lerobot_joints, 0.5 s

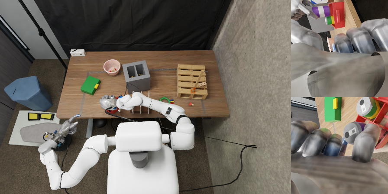R joints -16 -13 -65 -109 -99 49 32, 409 240 145, 69 2 -72, -3 -100 -6, 45, tips -51 -142 219, -55 -210 221, -19 -163 137, 2 -167 131, 22 -172 125. L joints 98 37 -33 -75 -46 -11 -62, 272 461 130, 23 -97 7, 75 13 -65, 91, tips -54 115 214, -58 225 215, -11 152 136, 10 155 132, 31 158 127. Camera -188 -30 1350, 46 -1 -89, -4 -100 -1
{"right_j1.pos": -16.1, "right_j2.pos": -12.8, "right_j3.pos": -64.6, "right_j4.pos": -109.4, "right_j5.pos": -98.8, "right_j6.pos": 48.6, "right_j7.pos": 31.7, "right_grip.pos": 48, "right_thumb_x.pos": -50.7, "right_thumb_y.pos": -142.5, "right_thumb_z.pos": 219.5, "right_index_x.pos": -54.9, "right_index_y.pos": -209.8, "right_index_z.pos": 221.0, "right_middle_x.pos": -18.6, "right_middle_y.pos": -163.2, "right_middle_z.pos": 136.6, "right_ring_x.pos": 1.5, "right_ring_y.pos": -167.2, "right_ring_z.pos": 131.0, "right_little_x.pos": 21.8, "right_little_y.pos": -171.6, "right_little_z.pos": 125.3, "left_j1.pos": 98.2, "left_j2.pos": 36.7, "left_j3.pos": -32.9, "left_j4.pos": -75.2, "left_j5.pos": -46.0, "left_j6.pos": -11.0, "left_j7.pos": -61.6, "left_grip.pos": 94, "left_thumb_x.pos": -53.6, "left_thumb_y.pos": 115.3, "left_thumb_z.pos": 213.7, "left_index_x.pos": -58.0, "left_index_y.pos": 225.3, "left_index_z.pos": 214.6, "left_middle_x.pos": -10.7, "left_middle_y.pos": 152.1, "left_middle_z.pos": 136.5, "left_ring_x.pos": 9.7, "left_ring_y.pos": 154.9, "left_ring_z.pos": 131.7, "left_little_x.pos": 30.7, "left_little_y.pos": 157.8, "left_little_z.pos": 126.5}

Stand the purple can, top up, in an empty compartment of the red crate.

{"right_j1.pos": -16.8, "right_j2.pos": -13.4, "right_j3.pos": -66.1, "right_j4.pos": -108.4, "right_j5.pos": -101.5, "right_j6.pos": 46.9, "right_j7.pos": 29.4, "right_grip.pos": 0, "right_thumb_x.pos": -50.7, "right_thumb_y.pos": -142.5, "right_thumb_z.pos": 219.5, "right_index_x.pos": -54.8, "right_index_y.pos": -209.7, "right_index_z.pos": 221.0, "right_middle_x.pos": -18.6, "right_middle_y.pos": -163.2, "right_middle_z.pos": 136.6, "right_ring_x.pos": 1.5, "right_ring_y.pos": -167.3, "right_ring_z.pos": 130.9, "right_little_x.pos": 21.8, "right_little_y.pos": -171.6, "right_little_z.pos": 125.3, "left_j1.pos": 98.2, "left_j2.pos": 36.7, "left_j3.pos": -32.9, "left_j4.pos": -75.2, "left_j5.pos": -46.0, "left_j6.pos": -11.0, "left_j7.pos": -61.6, "left_grip.pos": 95, "left_thumb_x.pos": -53.9, "left_thumb_y.pos": 115.8, "left_thumb_z.pos": 213.8, "left_index_x.pos": -57.7, "left_index_y.pos": 224.6, "left_index_z.pos": 214.8, "left_middle_x.pos": -10.7, "left_middle_y.pos": 152.1, "left_middle_z.pos": 136.5, "left_ring_x.pos": 9.7, "left_ring_y.pos": 154.9, "left_ring_z.pos": 131.6, "left_little_x.pos": 30.7, "left_little_y.pos": 157.8, "left_little_z.pos": 126.5}
